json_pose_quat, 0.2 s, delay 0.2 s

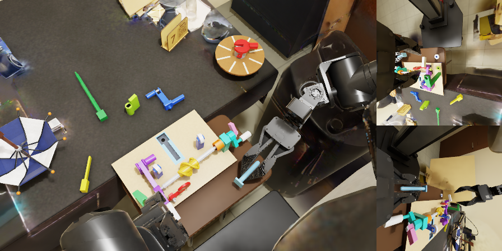R 224 -62 32, -16 89 -43, 99 17 -1, 12. L 243 151 112, 24 -27 -93, 97 1 25, 52. Camera 134 182 787, 35 -24 -91, -58 -82 0
{"right": {"position": [0.224, -0.062, 0.032], "rotation": [0.412, -0.547, -0.643, -0.343], "gripper": 0.012}, "left": {"position": [0.243, 0.151, 0.112], "rotation": [0.185, 0.702, 0.687, -0.008], "gripper": 0.052}}

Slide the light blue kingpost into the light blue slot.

{"right": {"position": [0.226, -0.061, 0.039], "rotation": [0.413, -0.545, -0.642, -0.347], "gripper": 0.000}, "left": {"rotation": [0.186, 0.702, 0.688, -0.008], "gripper": 0.053}}
